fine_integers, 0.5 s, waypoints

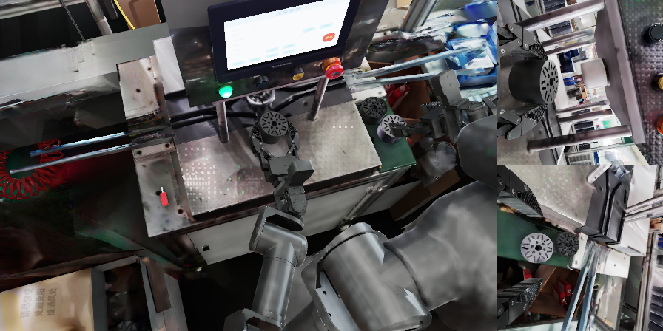R 350 -220 459, 60 9 -79, 13 -99 -1, 105. L 455 146 506, 98 -21 -1, -20 -95 -23, 74. Camera 28 394 1423, 35 -15 -93, -40 -92 0
34967,-21992,45928,-29191,-1876,-9912,10520,45471,14634,50613,-21608,4906,-22008,7383

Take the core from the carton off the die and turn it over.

34970,-21986,45928,-29190,-1874,-9898,10520,36993,16817,50604,-18909,7947,-20113,5948
